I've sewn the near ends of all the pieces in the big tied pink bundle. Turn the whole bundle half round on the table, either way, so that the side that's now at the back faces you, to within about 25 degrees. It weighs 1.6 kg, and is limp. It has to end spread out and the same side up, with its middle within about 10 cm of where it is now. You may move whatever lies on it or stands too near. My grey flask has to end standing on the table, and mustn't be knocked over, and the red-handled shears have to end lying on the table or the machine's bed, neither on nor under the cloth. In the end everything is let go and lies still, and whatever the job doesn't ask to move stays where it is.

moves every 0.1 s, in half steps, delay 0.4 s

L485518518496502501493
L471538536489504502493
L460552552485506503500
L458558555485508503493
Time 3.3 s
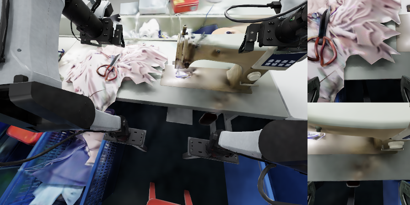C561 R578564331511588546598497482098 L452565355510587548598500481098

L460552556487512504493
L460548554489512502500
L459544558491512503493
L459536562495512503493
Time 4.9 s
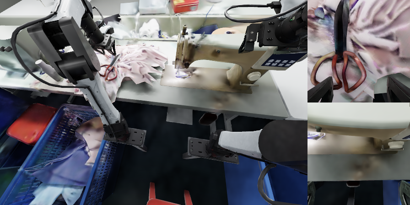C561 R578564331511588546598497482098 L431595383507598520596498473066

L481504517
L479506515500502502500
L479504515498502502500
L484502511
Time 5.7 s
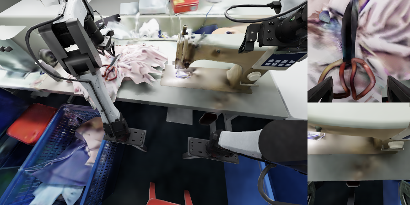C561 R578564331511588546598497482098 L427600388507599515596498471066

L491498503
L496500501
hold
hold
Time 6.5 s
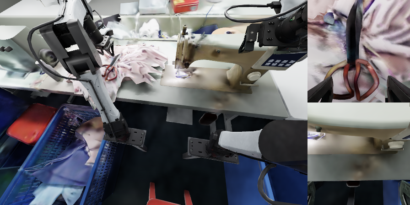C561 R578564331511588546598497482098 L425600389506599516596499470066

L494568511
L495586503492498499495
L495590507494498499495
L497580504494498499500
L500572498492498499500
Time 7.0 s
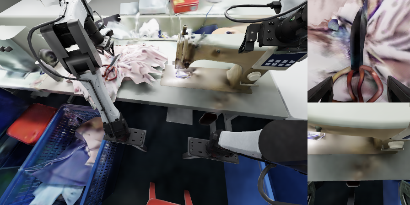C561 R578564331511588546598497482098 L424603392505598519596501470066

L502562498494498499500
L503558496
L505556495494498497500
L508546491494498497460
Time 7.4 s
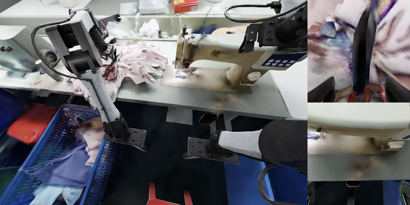C561 R578564331511588546598497482098 L423615394505598518596501471061

L508544489492498497460
L509540483491498496461
L500536486490496500476
L500536486490496500477
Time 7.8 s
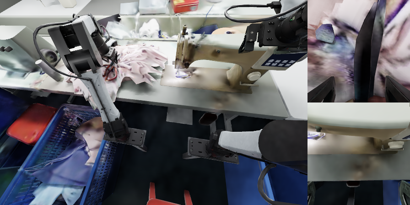C561 R578564331511588546598497482098 L423619396504598520596502471050

L500536486490496500477
L499500484490498500490
L500464480490498500490
L497430483494498501490
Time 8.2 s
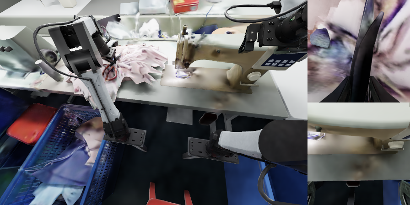C561 R578564331511588546598497482098 L424620396507598520595500470024

L495398491
L492406513511498504490
L492426521517498505490
L498454512512498502490
L501460506510498500490
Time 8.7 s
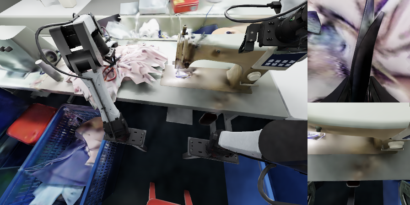C561 R578564331511588546598497482098 L424619392508599512595496471024

L501460508510498500490
L501460508510498500490
L501464508510498502490
L499472504508498501490
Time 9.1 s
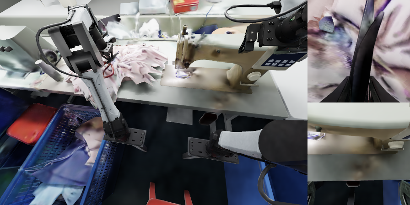C561 R578564331511588546598497482098 L423612393506599513596498471024

L502478500
L502478500
L502478500
L502480500
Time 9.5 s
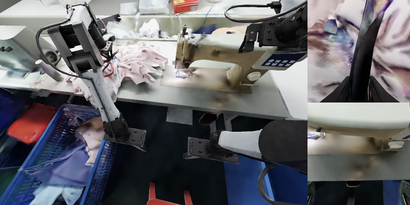C561 R578564331511588546598497482098 L423610394506599514596499471024

L502486502
L500492500
L500500500
hold
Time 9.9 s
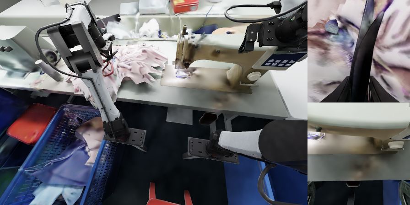C561 R578564331511588546598497482098 L423609394505599515596499472024

hold
L526502482498514500490
L549502464498526500490
L561504452498530500490
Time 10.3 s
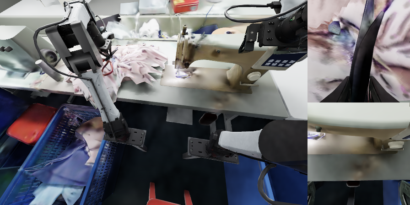C561 R578564331511588546598497482098 L423607394505598517596500472024

L573506454498538500490
L582514452496542499490
L575520454494540497490
L575520452494542497490
L578518451496544499490
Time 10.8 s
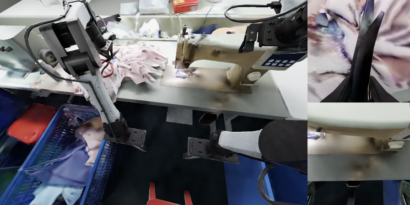C561 R578564331511588546598497482098 L428605388505598517594501465024

L573518454496540499490
L575518452496542499490
L576520450496542499490
L570524451494540499490
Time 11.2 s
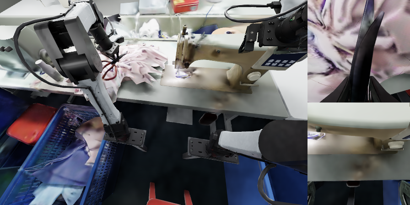C561 R578564331511588546598497482098 L438604380508599515586501449024

L574524452494540499490
L576526450494542499490
L571526454494540499490
L573526454494540499490
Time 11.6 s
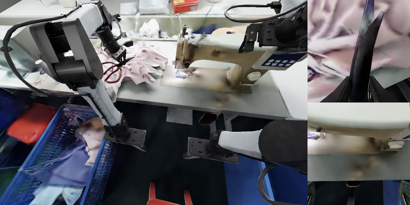C561 R578564331511588546598497482098 L448604374510599514577501436024

L575528452494542499490
L571530456494538501490
L573532454494538501490
L575532454494538501490
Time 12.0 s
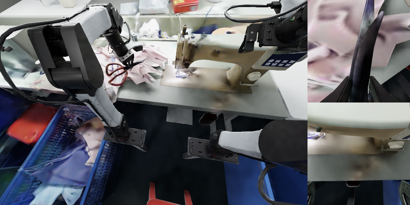C561 R578564331511588546598497482098 L460604366513599511562501421024

L576534450494538501490
L577536453494536501490
L579538453494536501490
L582540452493536503490
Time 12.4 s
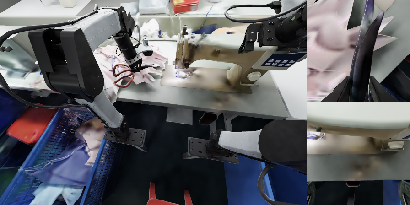C561 R578564331511588546598497482098 L472605360514599509546501411024

L553534463491526503490
L553536465491524503490
L561542464493528503490
L579548457493534505490
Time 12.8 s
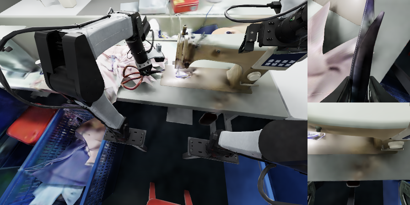C561 R578564331511588546598497482098 L485607354516598507529502404024

L553548463491524506490
L551554466488524508490
L559558466488526508490
L576562461488532508490
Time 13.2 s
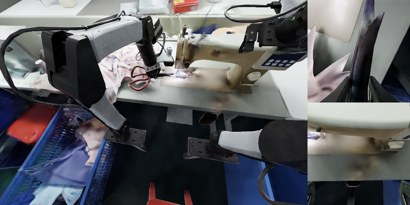C561 R578564331511588546598497482098 L495607350518598506515504401024

L556552469490524508490
L557546476493526507490
L569542480495530505490
L581544476497534504490
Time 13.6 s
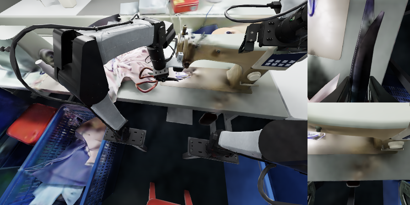C561 R578564331511588546598497482098 L505610345518598503502503400024

L586550475495532503490
L583552476495528505490
L587552479495526505490
L589556481495520505490
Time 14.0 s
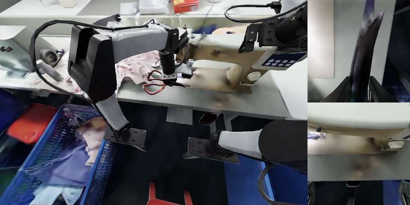C561 R578564331511588546598497482098 L515614340517599499489501401024

L590558485497514504490
L590560487497510506490
L559552488495506505490
L557556490495504507490
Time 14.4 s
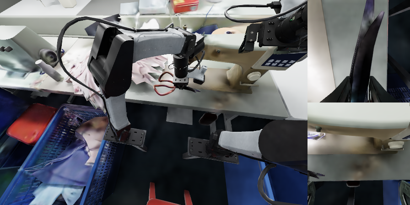C561 R578564331511588546598497482098 L528617337517599497476501403024

L562562493497502508490
L563562491497504508490
L541582485494504509490
L526594490497502508490
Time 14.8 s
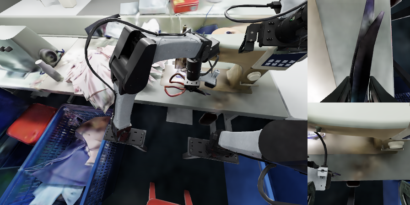C561 R578564331511588546598497482098 L541621337517598496470502405024

L514590492497500508490
L500586486494502511490
L487574479494502513527
L488566478494502513527
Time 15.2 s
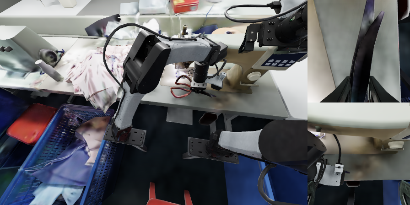C561 R578564331511588546598497482098 L549626336517598496469501405024

L486562477493502515521
L486560477493502515500
L486560477493502515500
L486560477493502515500
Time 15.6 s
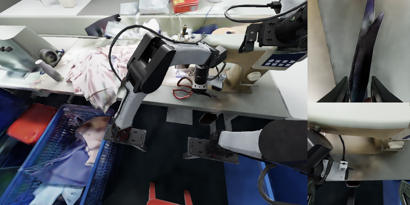C561 R578564331511588546598497482098 L553631338520598498470504405039

L481518478494502513500
L479466482494502509500
L472422489500496502500
L476394498505490493500
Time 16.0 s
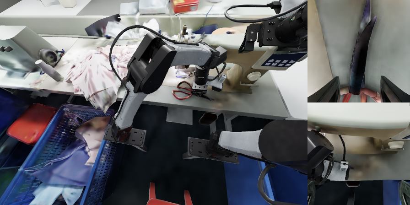C561 R578564331511588546598497482098 L552632338519598497470503405050

L462380499508480489509
L441384498507472493509
L420404492506468499511
L410420494506464501507
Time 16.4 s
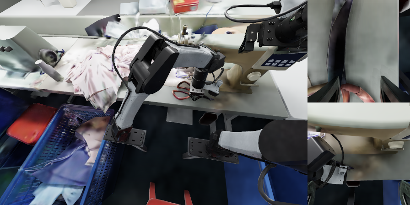C561 R578564331511588546598497482098 L547635333509599491469495405050

L437444501504472501500
L466464506504482499500
L486482510502490498500
L486488508502494498500
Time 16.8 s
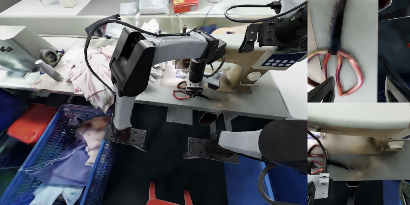C561 R578564331511588546598497482098 L538617330512599495480498402063

L489488506
L488488508
L493486507
L495486503
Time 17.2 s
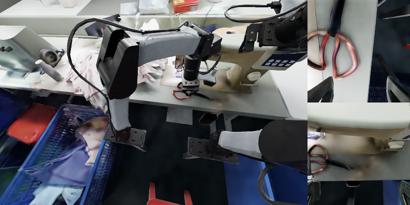C561 R578564331511588546598497482098 L533613330511599497488499401065

L498492502
hold
hold
hold
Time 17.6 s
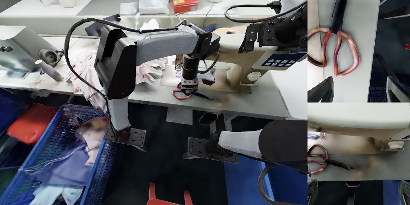C561 R578564331511588546598497482098 L532612331512599498490499401065

hold
L476498508500488500500
L454492516502476498500
L422482529505454497500
L406470540507440493500
L394468546510432492506
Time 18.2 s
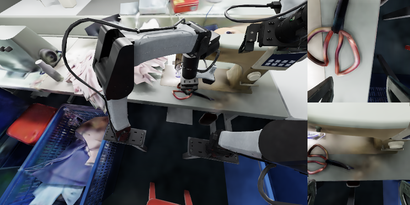C561 R578564331511588546598497482098 L531611331512599499491500400065

L392472548510430492506
L390476546509430494505
L390476548509430494500
L390476548509430494500
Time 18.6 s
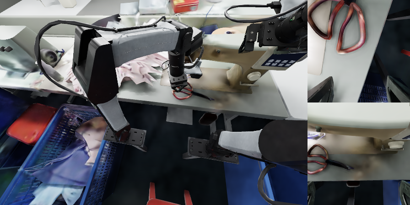C561 R578564331511588546598497482098 L517608335513599502515500401066

L388478545507430495500
L387480543507430495505
L385484539505430495505
L384486534505430495500
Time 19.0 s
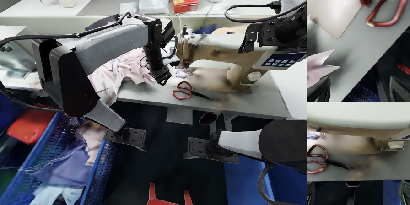C561 R578564331511588546598497482098 L497603343514598513551504414073

L383486532505432495500
L374488533509434495505
L366488535514436499505
L357488538520440500506
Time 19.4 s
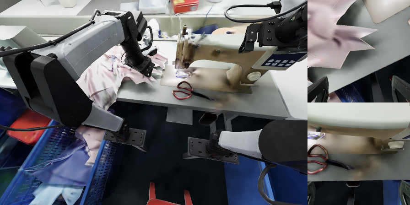C561 R578564331511588546598497482098 L479599350511597522578505438077

L351490539524442502500
L348494534524444502506
L347496528522446502500
L347500526522446500505
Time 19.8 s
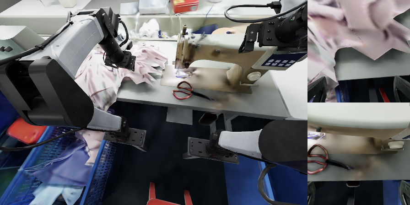C561 R578564331511588546598497482098 L456597355504595530596505473082

L349506526520444500500
L349516526519444497505
L349518528519442495500
L345512527523446498505
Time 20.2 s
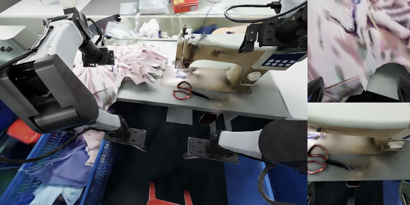C561 R578564331511588546598497482098 L426593362487588545599508514090

L342504531526450503500
L338494532527460509500
L338494532524470514500
L336500530521476518500
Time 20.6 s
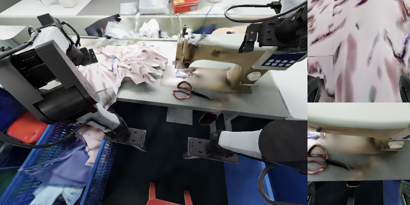C561 R578564331511588546598497482098 L399595365470582549589505546096

L337504528521478520500
L339506526521480520500
L337506526519480520500
L356506523517482517500
